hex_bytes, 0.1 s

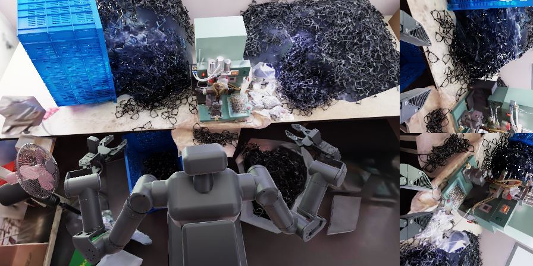R 472 1014 561, -44 46 77, 71 -34 61, 39. L -442 1025 513, 31 45 83, 94 -2 -34, 75. Camera 1348, -1 88 47, 100 1 0

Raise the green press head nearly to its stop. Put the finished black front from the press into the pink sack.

8077FD8287F580B7D9A6E81782683A8107E68084DD
